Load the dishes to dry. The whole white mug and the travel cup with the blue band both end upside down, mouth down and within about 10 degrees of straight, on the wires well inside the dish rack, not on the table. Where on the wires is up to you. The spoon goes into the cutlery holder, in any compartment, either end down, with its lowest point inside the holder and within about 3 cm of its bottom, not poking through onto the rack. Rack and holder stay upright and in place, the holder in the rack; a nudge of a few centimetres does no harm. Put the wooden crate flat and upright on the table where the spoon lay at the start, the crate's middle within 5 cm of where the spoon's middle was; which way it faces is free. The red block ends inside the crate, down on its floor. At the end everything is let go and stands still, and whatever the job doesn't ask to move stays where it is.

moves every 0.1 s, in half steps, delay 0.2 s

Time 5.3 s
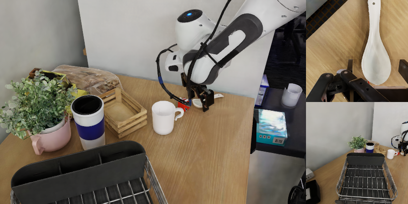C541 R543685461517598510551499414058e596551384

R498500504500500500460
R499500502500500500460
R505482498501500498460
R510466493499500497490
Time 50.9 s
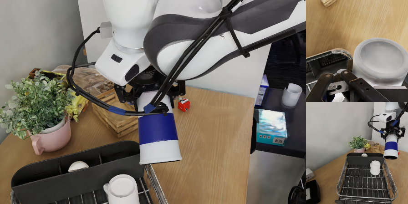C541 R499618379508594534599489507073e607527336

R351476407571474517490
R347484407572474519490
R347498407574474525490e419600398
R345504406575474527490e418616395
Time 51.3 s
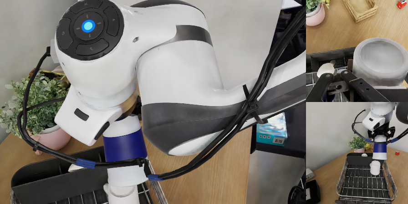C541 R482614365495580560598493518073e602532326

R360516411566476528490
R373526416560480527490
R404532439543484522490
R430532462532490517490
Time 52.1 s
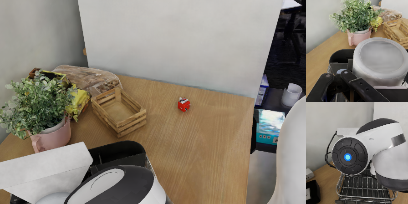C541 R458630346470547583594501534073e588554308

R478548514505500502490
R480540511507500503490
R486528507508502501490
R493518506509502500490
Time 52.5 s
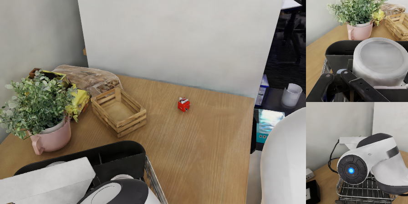C541 R458639348470547583594501534073e586558308

R492506503509502500490
R490498502506502501490
R488492501505502502490
R488490501505502502490
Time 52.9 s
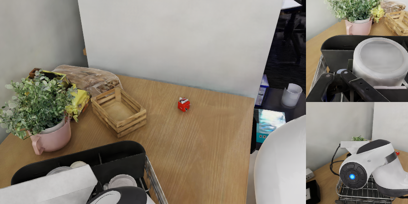C541 R458642349470547583594500534073e585560307

R488490501505502502490
R488490501505500502490
R490492502506502501490
R493496501
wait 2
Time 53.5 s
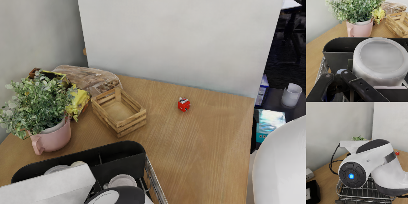C541 R456640349470545584594500534073e585561307

R504500495
R506498496
R507498499
R504498500
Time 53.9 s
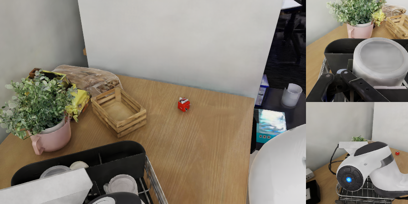C541 R456641349470544585594500533073e584563306

R504500502
R504500502
hold
hold
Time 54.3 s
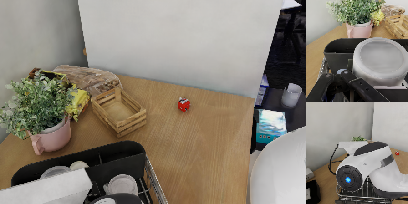C541 R456641349471544585594499533073e584563306

R499508502497498501490
R496518500498498504490
R496522500
R497524501
R499520502497500501490
R502516501
R500512500497498501515
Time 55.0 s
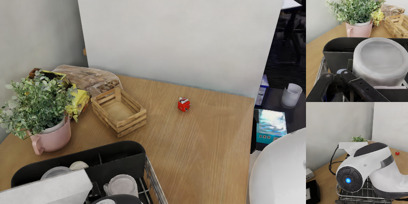C541 R457642349471544585594499533073e584563306

R500510500497498501515
R500510500497498501515
R500510500497498501511
R514500484497500501500
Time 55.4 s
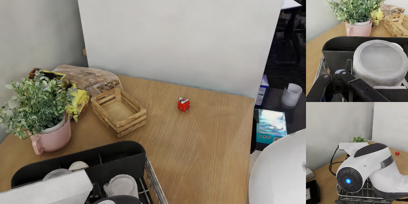C541 R457642349471544585594499533088e584563306

R529492469496502500500
R538480445
R547470425
R544464432492504499500
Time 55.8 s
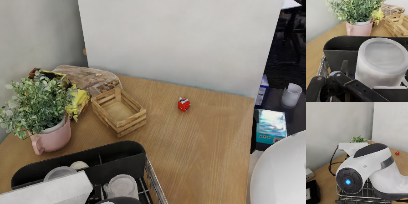C541 R457641346471544585594499533088e585562305

R536462448488506497500
R532458501477514498500
R529452548466522498500
R532456600453530503500
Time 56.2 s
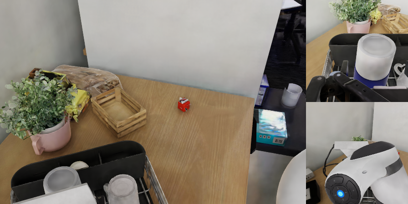C541 R461634337473546584595500531088e588558304

R535462636444534508500
R549480658440538512500
R559500661438540516500
R573522654440540517492
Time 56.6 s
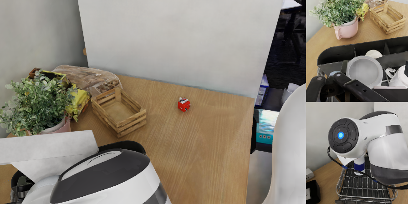C541 R465626359487566574599510509088e589549315

R579538645442538516492
R586554635446536517489
R590562631449536516500
R594568628451536517494
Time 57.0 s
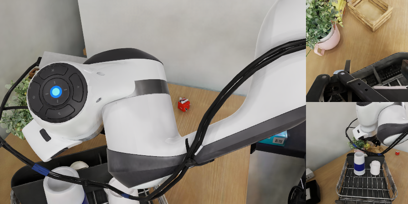C541 R475630385496583556597517483078e591541330

R595570624452536518500e534460599
R594572622453534521494e534468601
R595574620455532521500
R595578620456532520500
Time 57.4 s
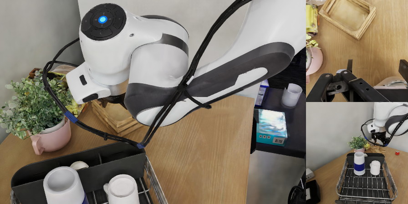C541 R489641409498593537590517460072e593537344

R594582622459532519500
R591584620459532519500
R587584623461530518500
R587588623459530517500
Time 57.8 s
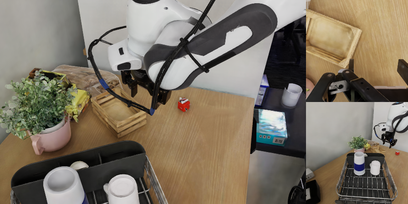C541 R502651427496598519582514444070e595537357

R589590624458530514500
R583588617460528515500
R577582611462524516500
R567564590470520513500
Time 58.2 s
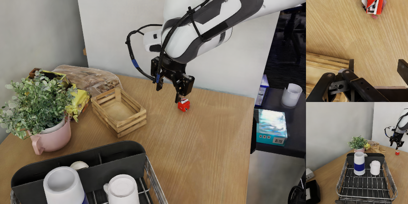C541 R520663447490599499571507430070e598541372

R563550570476518509500
R532530536484512506500
R504514511489506504500
R485506495494502504500
